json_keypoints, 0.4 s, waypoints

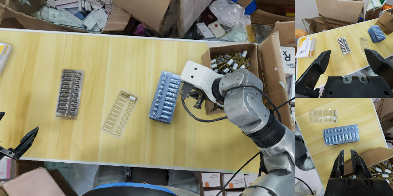R 275 -112 125, 15 42 -89, 93 -38 -3, 14. L 166 281 207, 75 -32 -58, -37 -93 4, 81. Camera 113 -3 753, 22 1 -98, 4 -100 0
{"right": {"points": [257.1, -163.0, 232.1, 259.0, -105.6, 125.3, 290.7, -118.5, 124.5]}, "left": {"points": [76.7, 319.4, 277.2, 147.6, 233.7, 209.3, 185.0, 327.8, 205.3]}}

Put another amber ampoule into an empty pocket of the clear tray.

{"right": {"points": [240.2, -257.2, 242.2, 248.4, -202.8, 134.2, 279.1, -219.2, 133.9]}, "left": {"points": [76.4, 319.4, 276.9, 147.2, 233.3, 209.2, 184.9, 328.1, 205.1]}}
